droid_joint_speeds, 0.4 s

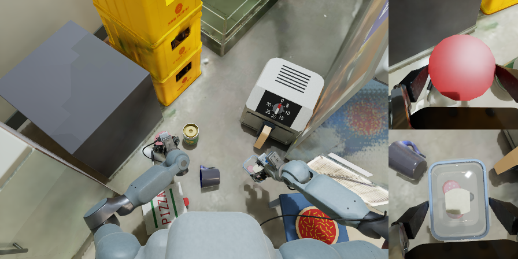R joints -32 19 -38 110 61 -41 0, 374 -249 209, 27 25 -93, 66 -75 -1, 91. L joints 41 -64 24 -85 -79 7 -71, 530 209 151, 57 32 -76, 46 -89 -3, 92. Camera 74 31 1449, 37 2 -93, 2 -100 -1

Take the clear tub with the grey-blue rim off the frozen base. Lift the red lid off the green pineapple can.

[0.08, 0.30, -0.22, -0.27, 0.35, 0.14, 0.48, 0.21, 0.03, -0.02, -0.05, 0.00, 0.04, 0.03, 0.01, 0.19]
